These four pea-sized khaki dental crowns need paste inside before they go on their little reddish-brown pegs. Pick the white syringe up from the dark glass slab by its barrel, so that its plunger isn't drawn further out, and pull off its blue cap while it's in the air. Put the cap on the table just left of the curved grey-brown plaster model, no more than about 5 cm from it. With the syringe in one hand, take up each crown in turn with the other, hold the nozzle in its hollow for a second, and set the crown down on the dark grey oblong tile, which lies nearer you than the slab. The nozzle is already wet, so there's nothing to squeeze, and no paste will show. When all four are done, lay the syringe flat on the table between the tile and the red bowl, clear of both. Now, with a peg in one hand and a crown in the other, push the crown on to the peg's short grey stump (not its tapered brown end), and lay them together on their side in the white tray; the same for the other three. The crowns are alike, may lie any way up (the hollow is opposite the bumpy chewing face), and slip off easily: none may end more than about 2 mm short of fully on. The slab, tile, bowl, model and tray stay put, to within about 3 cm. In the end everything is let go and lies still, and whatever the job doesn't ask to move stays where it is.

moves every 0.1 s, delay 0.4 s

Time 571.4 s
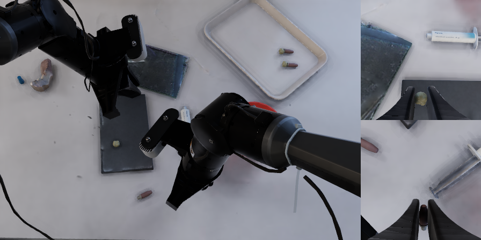C566 R518663294494600497561506579008 L493652333551586504513497401013

R498495512493525503493
R498495512493525504493
R498494513493525504493
R498494514493525504493
R498494514493525504493
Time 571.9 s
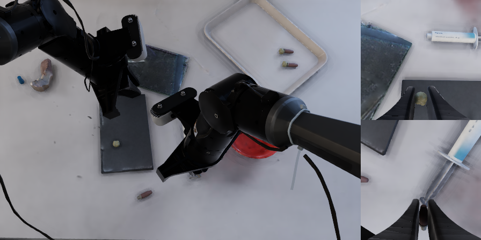C566 R518663300488599494583513554008 L493652333551586504513497401013

R499494514493525504493
R499493515492524504493
R499493515492524504493
R500493516492524504493
R500493515492524504493
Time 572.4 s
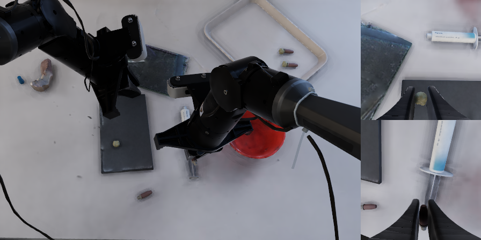C566 R518662306482598492596520522008 L493652333551586504513497401013

R500493516492524505493
R500492516491524505493
R501492517491524505493
R501492517491524505493
R502491517491524505493
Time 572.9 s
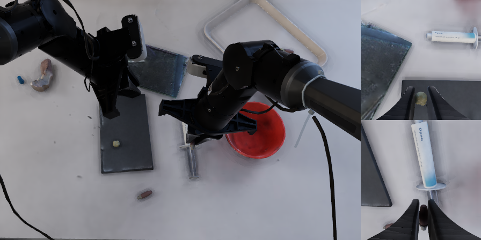C566 R518660314474596492596525484008 L493652333551586504513497401013

R502491517491524506493
R502491517491524506493
R502491518491523506493
R503490518491523506493
R504490518491523507493
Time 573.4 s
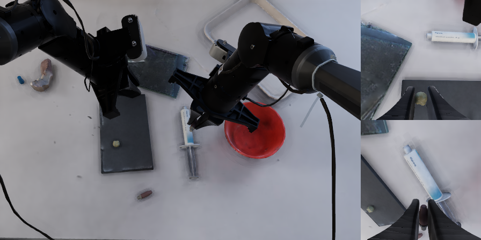C566 R520658320467594492585526455008 L493652333551586504513497401013

R505490519491523507493
R505490519490523507493
R505489519490523507493
R506489519490522508493
R507489519490522508493 L510496504502502497490
